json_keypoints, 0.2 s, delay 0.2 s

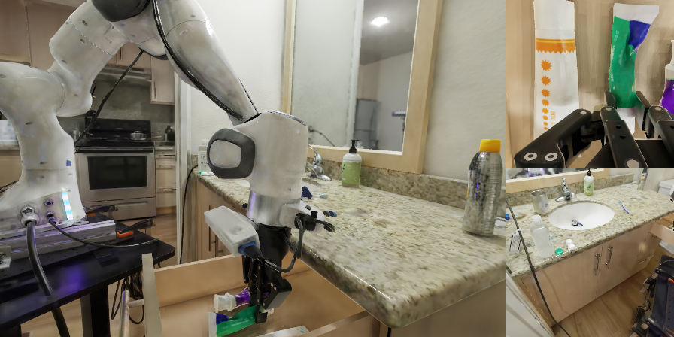R 127 -592 -118, -10 7 -99, 46 89 2, 23. Camera -207 -820 192, 80 59 -14, 60 -80 3
{"arm": {"points": [138.6, -600.1, 1.5, 117.1, -611.2, -118.1, 136.8, -572.5, -117.3]}}

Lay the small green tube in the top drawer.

{"arm": {"points": [139.6, -604.7, -0.4, 123.4, -604.9, -119.8, 132.6, -587.1, -119.4]}}
